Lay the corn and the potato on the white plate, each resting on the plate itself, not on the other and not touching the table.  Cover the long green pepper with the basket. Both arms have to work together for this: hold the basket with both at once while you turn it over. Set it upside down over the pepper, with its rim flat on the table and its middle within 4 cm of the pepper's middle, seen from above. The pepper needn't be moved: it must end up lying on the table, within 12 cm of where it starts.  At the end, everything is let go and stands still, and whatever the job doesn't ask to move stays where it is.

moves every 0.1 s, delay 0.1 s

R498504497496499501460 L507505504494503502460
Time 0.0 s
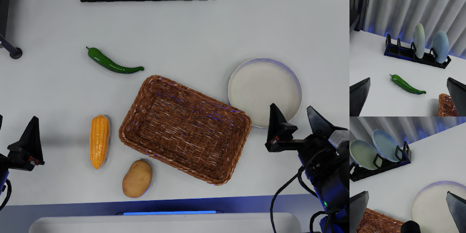C575 R552643294479530593589544506089 L427637288522523595592464488090

R497508494492499502460 L513510508489506503460
R495511491488498503467 L518515510485509505467
R493513489486497504486 L519516511483510506486
R492514489485497505495 L520516511482511506495
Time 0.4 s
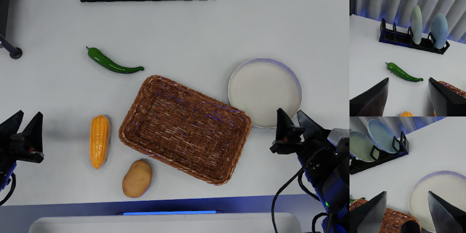C575 R552647291477542588588547501042 L433642292529541586593466485043

R493515488485497505500 L521517510482512505500
R493515488485498504500 L522517510483513504500
R493514488485498504500 L522517510483513504500
R493514489485499505500 L522516510483513504500
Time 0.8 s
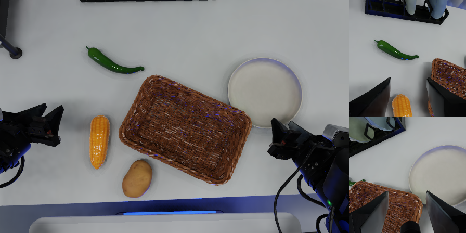C575 R550652287473557578586550494042 L441648297539561569592466478043

R492514488485499505500 L522517510482513504500
R492514488485499505500 L522517509482513503500
R493513489485499505500 L523518508482513503500
R493514489485499505500 L523518508482513502500
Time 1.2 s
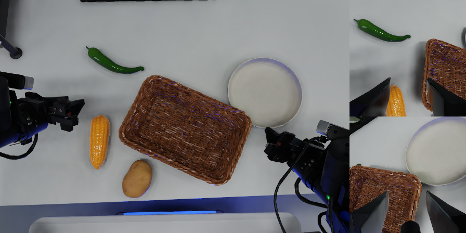C575 R547658283469569565584552485042 L449655301545577545589464472043

R493514489485499504500 L523518509482513502500
R492514489485500504500 L523519508482513501500
R492514489485500504500 L524520507481513501500
R492514490486501504500 L523520506482512501500
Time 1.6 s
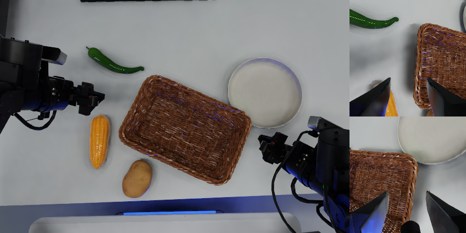C575 R545664279466579550582551474042 L458662306549585519585459467043

R493513491488501504500 L520518504484510500500
R494510493490501503500 L516515502487508500500
R496505496494500502500 L509509499492505500500
R496504497496500501500 L507508498494504500500
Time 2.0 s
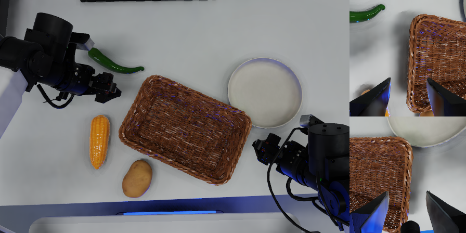C575 R543668277464584540580550467042 L464667308549587501582454466043

R496505498497500501500 L508509500494503499500
R496506499497500501500 L509511500494503499500
R497506499497500501500 L507509499495502499500
R497505499497500501500 L506507499496502499500
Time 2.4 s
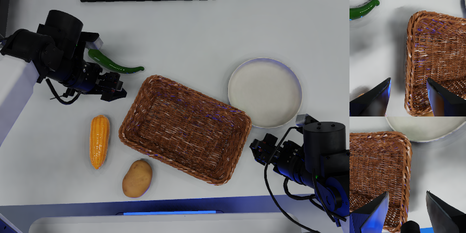C575 R542670277464585537580549465042 L466670309549587496581453466043

R496505499497500501500 L506507500496502500500
R496505499 L507508499496502500500
R497505499498501501500 L506508499496502500500
R498503500 L503505499497502499500
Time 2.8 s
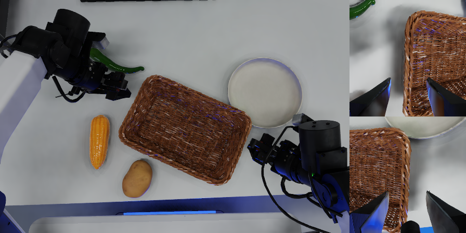C575 R541671276463586535580549464042 L468672310549587493581452466043

L502503498497501499500
L501502498
L501503499
L501503498
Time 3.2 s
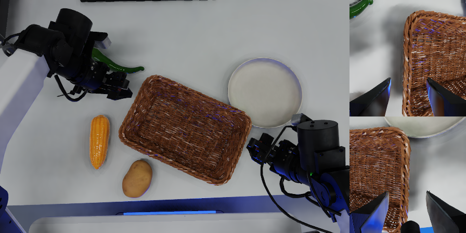C575 R541672277463586535579549463042 L469672310549587492580451465043

L500503498
L501502498
L501502499
L500503499
L500503498
L501503498
L500503498
L500503498
L500503498
L500503498
L501503498
L500503499
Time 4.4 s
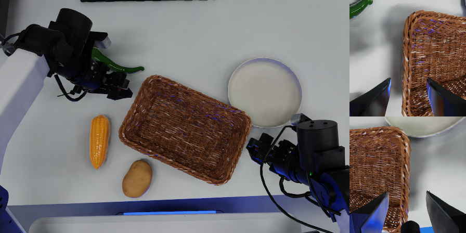C575 R541672277463586534579549463042 L469672309549587491580451466043

L500503499
L500502498
L500502499
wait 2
L500502499
L500502499
hold
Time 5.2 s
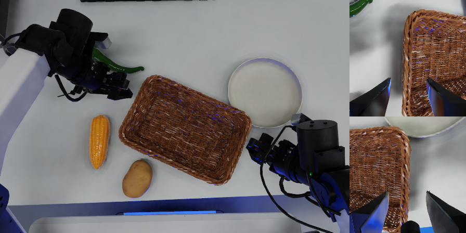C575 R541672277463586534579549463042 L469672309549587490580451466043

hold
hold
hold
R494509502495497503500 L505509498495504502500
R487519504490495505500 L510519497491508505500
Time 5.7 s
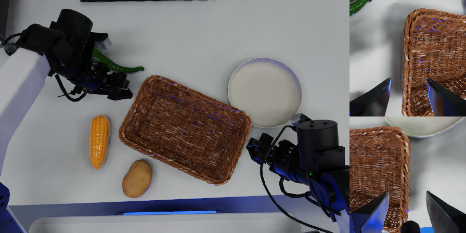C575 R540673277462587532579548462042 L469673310549586488580450466043

R484523505491494505500 L512526493490508505500
R485520506494495504500 L511525490492506505500
R488518505496497503500 L509519493495504504500
R493511503498498502500 L504511497497503503500
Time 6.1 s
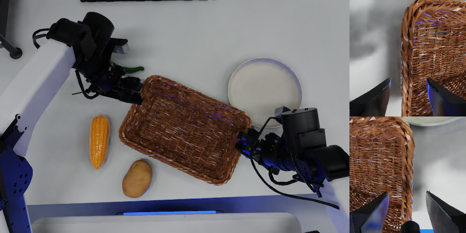C575 R535682278456588520579548462042 L474682307543586474579450465043

R494509502 L503510497498502502500
R494509501499499501500 L503511496
R495510501 L504512495
R496508501 L503511496499500502500
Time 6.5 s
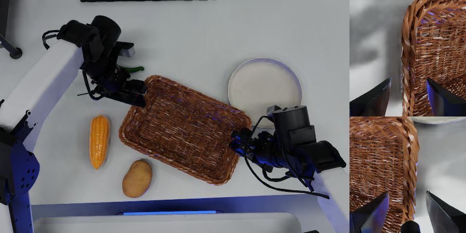C575 R533685279455587518579549462042 L475685306542586472579450464043

R496508501499499501500 L503509497
R496508501 L503509497
R496507501498499500500 L502510497499500502500
R496507500 L502510497
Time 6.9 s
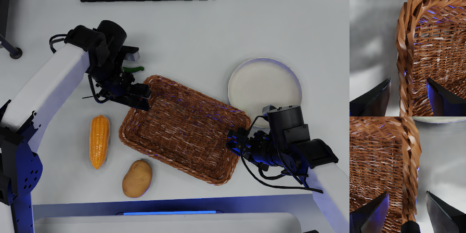C575 R532688280454587517579549462042 L477688305542586471578450464043

R498504500 L500507497
L499504498
L499503499
L499502499
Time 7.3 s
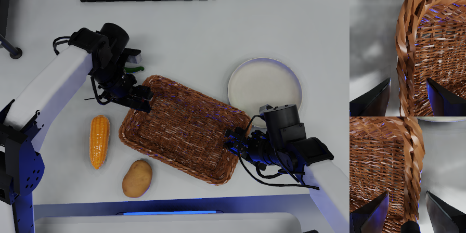C575 R531688280454587516579549462042 L478689305542586471578450464043

L499502499
L499502499
L499502499
L499502499
L499502499
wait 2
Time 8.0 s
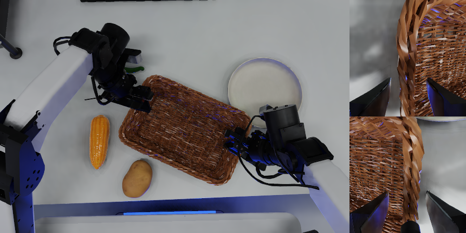C575 R531688280454587516579548462042 L477689305541587471579451464043

R501500500500500500494 L499501500499500500494
R500500500500500500494 L499501500499500500494
R500500500500500500488 L500500500499500500488
R500500500500500500488 L500499501500500500488
R500500500500500500488 L500499500500500500488
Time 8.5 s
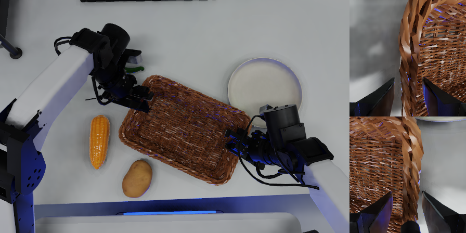C575 R531688280454587516579548462027 L477690305541587470579451464028

R500500500500500500488 L500499500500500500488
R500500500500500500488 L500499500500500500488
R500500500500500500490 L500499500500500500489
R499500500500500501492 L501499500500500499492
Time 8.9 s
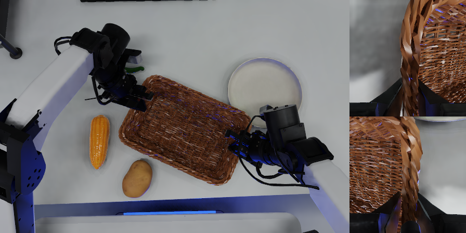C575 R531689280455588516579548462011 L477690305539587471580452464012

R499499500500500501493 L502498499500500499493
R499499500500500501495 L502498499500500499495
R499499500500500501495 L501498499500500499495
R499499500500500501504 L501498499499500499504
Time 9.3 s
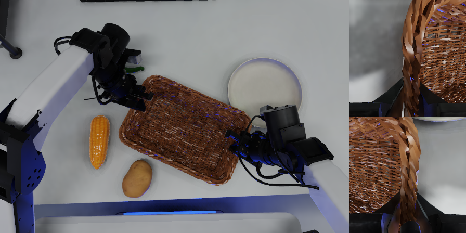C575 R531689280455588516579548462011 L477690305539587471580452464012

L501498499
L502498499
L502498499
L502498499
L502498499
L502498499
L502498499
L502499499
L501499499
L501498499
L502499499
L502499499
L502498499
L502498499
L502499499
L502499499
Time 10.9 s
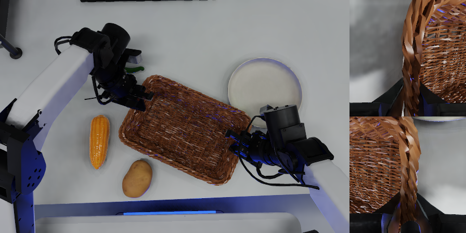C575 R531689280455588516579548462011 L477690305539587471580452464012

L502498499
L502498499
L502499499
L502499499
L502499499
L502499499
L502498499
L502499500
R497490501502500501508 L503488499500500497508
R496480502503500501500 L505478498501500496500
R494469504506499501500 L507467497503500494500
R493463506509499501500 L509460497505500491500
R493462507514498500500 L508459497507500487500
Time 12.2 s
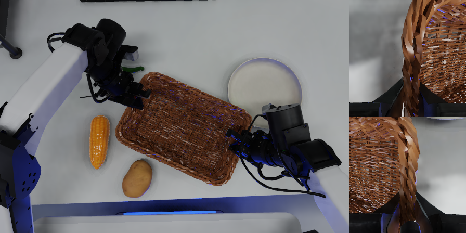C575 R530680279454586520578550464012 L476681305541588474579452463012

R493462509517498500500 L508458498509500483500
R492465512521497499500 L507462500511501480500
R492469513523496498500 L507465501513502478500
R490471515524495498500 L506469502515502478500
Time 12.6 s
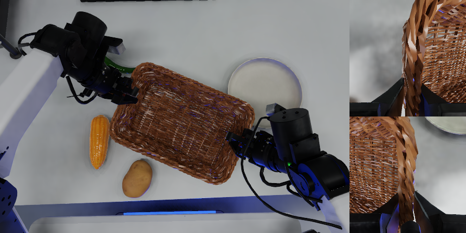C575 R528669281455581536580555477013 L474670306553584488573448456014

R489472517525494499508 L505469503516502478500
R488473519525493499500 L504469504516503478508
R488473520525492499500 L503469505516504478500
R487475520525492498508 L502470504517504479500
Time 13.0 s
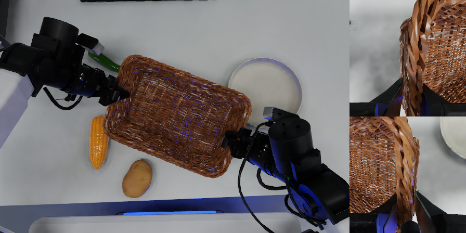C575 R525662285453571553582557497016 L470664308566575504565446446017

R485475520526491498500 L501471504518505480508
R485476521526490497500 L500471504519505481500
R485476521525490497508 L500471504519506482500
R483476521525489497500 L499472504520507483508
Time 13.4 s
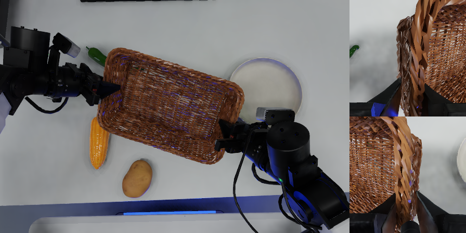C575 R522657292450557565583552519018 L465658311575563520559451436019

R483477520525489497500 L498472504520507484500
R482478520525488496500 L498472503521508486500
R481478519525488496508 L497473503521508488500
R480480518524487496500 L496475503521508489508
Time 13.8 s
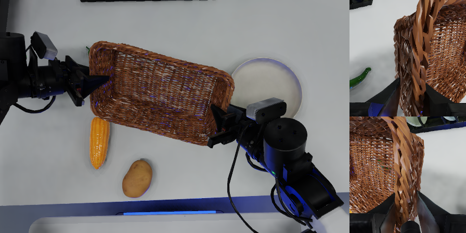C575 R517653299445542572583540539020 L460654316581550533554461426022

R480482518524486496500 L496477501522509490500
R480484518524485496500 L496479501522509492500
R479485517524485496500 L496481502523509493508
R478487516524485495508 L495484502523508494500
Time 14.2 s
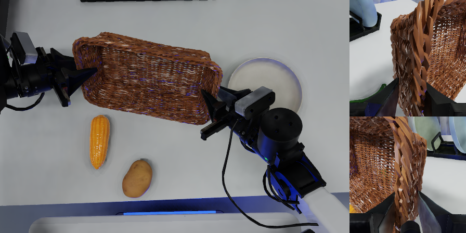C575 R513650307438527573578525557022 L455651320583538541552475418025

R477489515524484495500 L494486502523508495500
R476491515524484495500 L494487502523508497508
R477490516524484495500 L495488502524509498500
R477490515524484495508 L495488502524509499500
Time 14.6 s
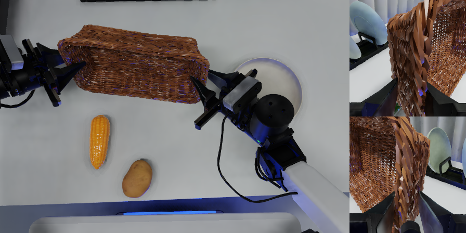C575 R507650316430514570571505570024 L448650324583527549552495415028

R476492513523483495500 L495489501524508500508
R476493512523484495500 L495490500523508501500
R477494512523484495500 L496490500523508502500
R477495510523484494508 L496491500523508503508
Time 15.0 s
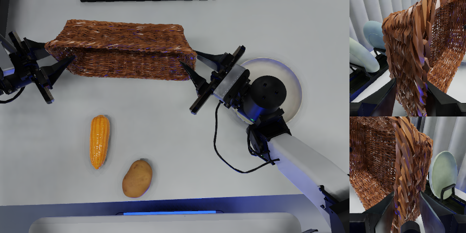C575 R502649325421501562561484578026 L442650328582518554552516416031

R477497508523484493500 L496491500524508504500
R478499508523485493500 L497493499524507506500
R479502509523486494508 L498494499523507507508
R479505508522486493500 L498496499523507507500
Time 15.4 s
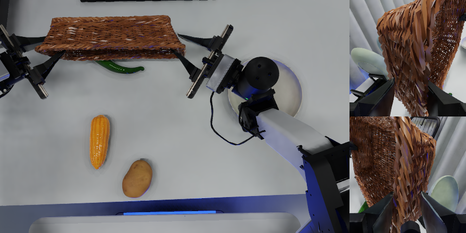C575 R497649332413491549548460578029 L437650332580511558550539423034

R479508508522487493500 L498498498523506508500
R480509507522488493500 L499499498524506509508
R481512507522488493508 L499501498524506509500
R481514507521489493500 L500502498524506509500
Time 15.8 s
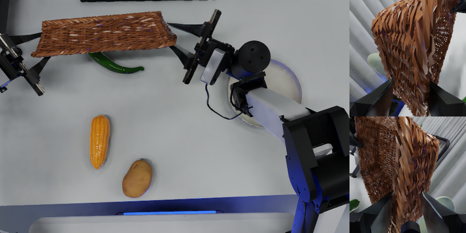C575 R492650339408485536537437569031 L432652335578506562547560435038

R482516507521489493500 L500502498524505510508
R483516507521490493508 L501503498524506511500
R484518507520491493500 L501504498524506511500
R485519506520492493500 L501504497523505512508
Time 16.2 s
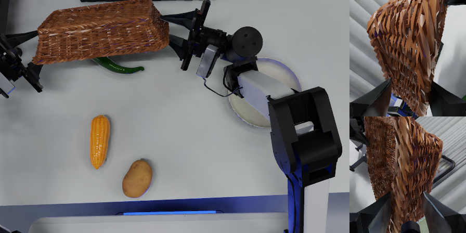C575 R488653344404484522525419553034 L427656338577500564540578453040

R486518507520493493508 L503504496524505513500
R488519505520494493500 L504505496524506514500
R490523504519495492500 L504507496523506515508
R492523503518497492508 L506508493521506515500
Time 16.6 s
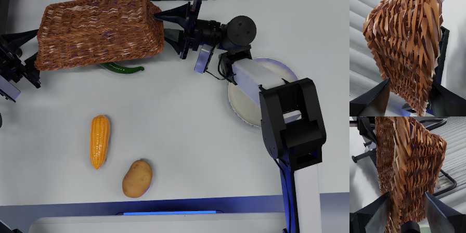C575 R486657347401486511516406531037 L424660340576496565528592472045

R494522501515498492500 L508507492519506514508
R495521501511499493500 L508504493517505512500
R494517501506500496508 L508501494512505508508
R494516502504501497500 L508500494511505507500
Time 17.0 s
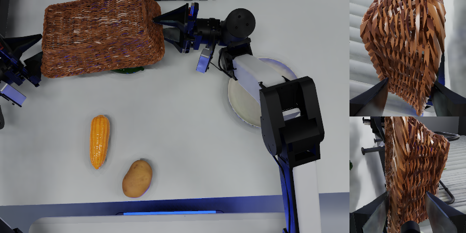C575 R486660347400492505508401513040 L424664340577496563516598486047

R495517503504502496500 L508501495510505508500
R495518504505502495500 L508503495510505508500
R495518504505502495500 L508504495510505508500
R495514504503503497508 L508501494508505506500
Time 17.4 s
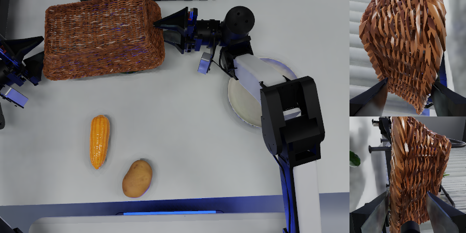C575 R486664347400496503504400504042 L423666340578497563509599493048

R494509505500503499500 L509497494506505504500
R494506505499504500500 L509497494504505502500
R494506505498504500500 L509497494503505502500
R494506506498504500500 L509497494503505502500
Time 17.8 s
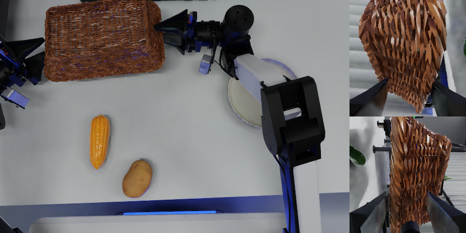C575 R487665347400497502503400501042 L423666340578497563506600496048

R494506506497504500500 L509497495503505502500
R494506506497504500500 L509497495503505502500
R494506506497504500500 L509497494503504501500
R494506506497504500500 L509498494502504501500
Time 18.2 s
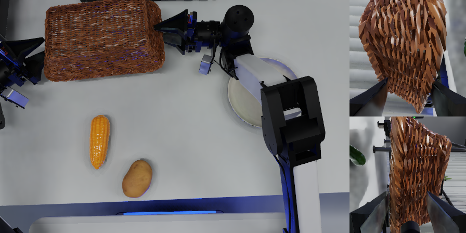C575 R487665347400497502503400501042 L423666340578497562506600497048

R494506506497504500500 L509498494502504501500
R494506506497504500500 L509498495502504501500
R495505504498503500500 L509498495502505501500
R495505503498503499500 L510498495502505501500
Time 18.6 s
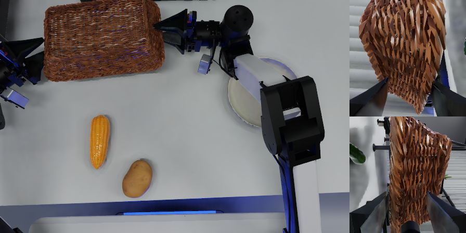C575 R486665347400497504503400502042 L423666340578497563506600497048

R495504502 L510497494502505502500
R495504501 L510497494503505502500
R495502500 L510496494503505501500
R495501500 L510495494503505501500
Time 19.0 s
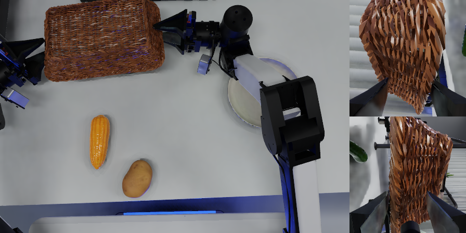C575 R486666348400498505502400503042 L423666340578498563506600497048

R495502500 L510496494503505501500
R495502500 L510496494502505501500
R495502500 L510496494502505501500
R494505498499500496519 L512500493501505505514
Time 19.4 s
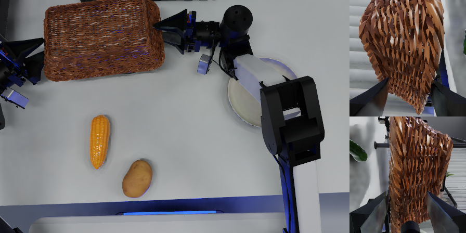C575 R486666348400498505502400503042 L423666340578497563506600497047

R493508497500500492519 L514504493501505509514
R496518495501498488511 L510516492499504512509
R502526494503497486500 L506527491499503514500
R503533493502496486500 L505532491499503515500
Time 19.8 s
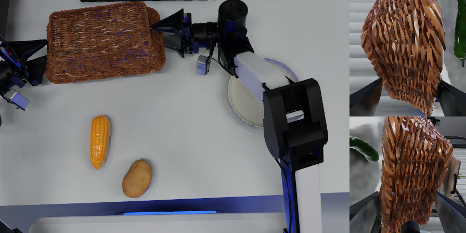C575 R486673347401512504489401503062 L424671338579509560493600495063

R503532493502496488500 L505530492500503514500
R501523496503497491500 L504520495501503510500
R501522498502498490500 L503514498502503510500
R501521499502498489500 L503512499502503511500
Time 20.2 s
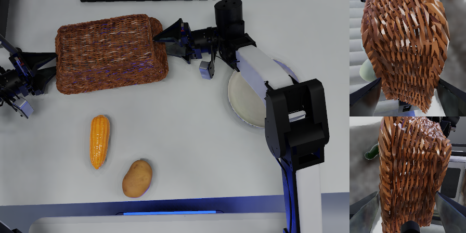C575 R488681346403524500476403501063 L424680336579521558479598493064

R501521498501498490500 L503513499501502511500
R501518497501498489500 L503510498500502511500
R501515497501499489500 L502507499500501511500
R501513498501499490500 L502508499500501511500
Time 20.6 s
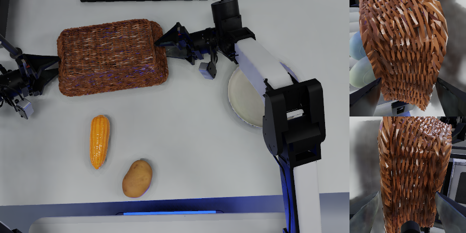C575 R489686346407537499463407499062 L423685335576532557466594492063

R501510498502499488500 L500505499500501513500
R503507497502498486500 L499503498499502515500
R505505497501499486500 L498499498499502514500
R509505499500500487500 L494501499499500513500
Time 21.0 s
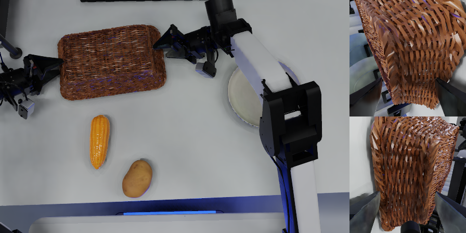C575 R488687345414550498450414494062 L424685335572544554452587493062

R512507502499501491500 L493503499498498509500
R509506502499501496500 L495502500499498505500
R508508501498501498500 L497501501
R507508502499502498500 L497500501
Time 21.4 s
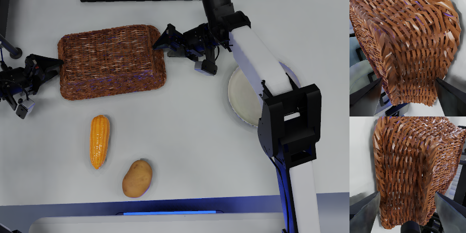C575 R490686345417556498445417493062 L423686334569549553447584492062

R507507502 L498500501
R507506502498502498500 L498500501
R507503503 L497500501
R506503502 L497500501
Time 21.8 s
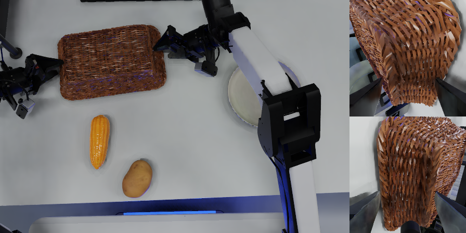C575 R490687345417556498444417493062 L423686334569549553446584492062

R506505502 L497500501
R507505502 L497500501
R507505502 L497500501
R507505502 L497500501
R506505502 L498500501
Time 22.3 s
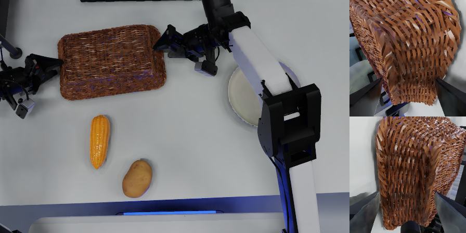C575 R490687345417556498444417493062 L423686334568550554446584492062

R506505502
R507505502
R507505502
R506505502
R507505502
R507505502
R506505502
R506505502
R506505502
R507505502
R507505502
R506505502
R508499502 L498495500
R509493502 L497490499
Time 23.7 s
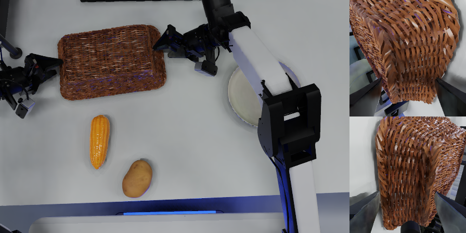C575 R490687345417556498444417493062 L422686334567550554445583491062

R512483503499504495500 L495482499499499502500
R515476504499506492500 L494477499499498505500
R516472504499510487500 L492475499497494510500
R516475503498512483500 L490476499496491514500
